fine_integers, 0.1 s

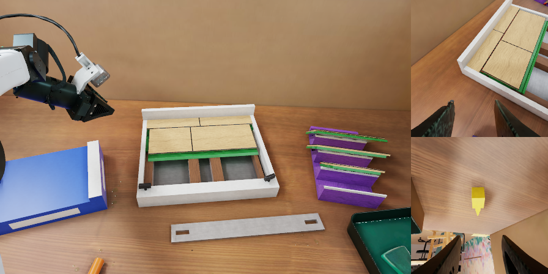R 251 -596 95, -46 -29 -84, 48 -88 4, 46. L 523 263 161, 47 -60 -65, -78 -62 0, 40. Camera -19 8 590, 72 0 -69, 3 -100 3
25125,-59557,9454,27700,6827,-7958,4582,52280,26290,16088,23031,-11140,10684,4050

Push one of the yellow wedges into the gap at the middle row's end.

23955,-59936,7153,27778,6755,-8918,4640,52283,26280,16105,23015,-11148,10698,4030
